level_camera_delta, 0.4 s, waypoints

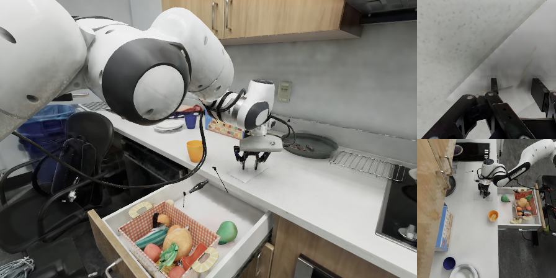R 163 404 719, -1 98 21, -100 -2 4, 45. Camera 616, 0 37 93, 100 0 0

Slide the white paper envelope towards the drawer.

R477510470495500498500
